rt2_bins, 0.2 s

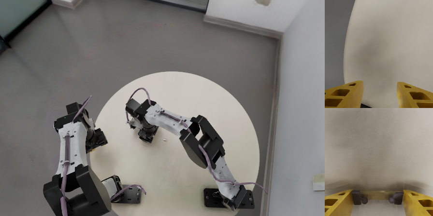R 266 107 12, -1 -3 -100, 93 -36 0, 51. L 178 323 85, -1 -1 -100, 51 -86 0, 34. Camera -22 43 835, 46 2 -89, 4 -100 0

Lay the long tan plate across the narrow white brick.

0 134 134 150 139 120 128 134 128 128 128 128 128 128 162
